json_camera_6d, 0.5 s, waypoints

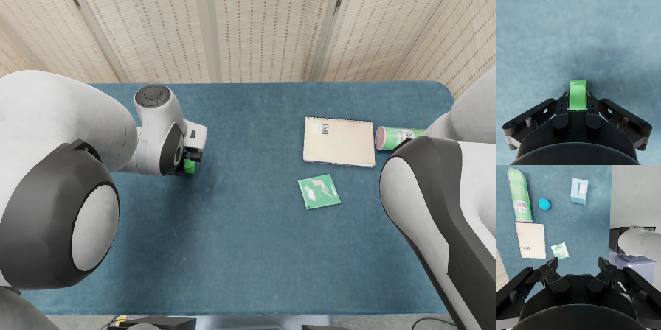R 270 58 567, -1 42 91, -6 90 -42, 85. L -190 -1 902, -1 41 91, -11 90 -41, 30. Camera 850, 0 -40 -92
{"right": {"position": [0.270, 0.058, 0.567], "rotation": [0.998, 0.056, -0.018, -0.059, 0.904, -0.424], "gripper": 0.085}, "left": {"position": [-0.190, -0.001, 0.902], "rotation": [0.994, 0.103, -0.034, -0.108, 0.905, -0.412], "gripper": 0.030}}

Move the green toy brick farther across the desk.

{"right": {"position": [0.270, 0.058, 0.567], "rotation": [0.998, 0.056, -0.018, -0.059, 0.904, -0.424], "gripper": 0.085}, "left": {"position": [-0.184, -0.003, 0.904], "rotation": [0.996, 0.084, -0.041, -0.094, 0.910, -0.404], "gripper": 0.000}}
